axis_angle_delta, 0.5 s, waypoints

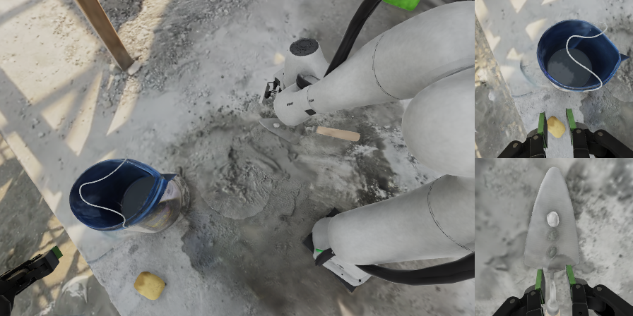R 381 -455 80, -12 -8 -99, 59 -81 -1, 32. L 428 273 392, 37 -24 -90, -30 -95 13, 29. Camera 199 3 876, 25 -24 -94, -69 -73 0

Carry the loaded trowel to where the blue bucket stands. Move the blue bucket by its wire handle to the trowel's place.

right position: -4.5 -2.3 0.6; rotation: -0.39 0.57 -0.72 11.4
left position: 6.5 -3.2 -1.0; rotation: -0.35 0.25 -0.90 17.2; gripper: 2.9
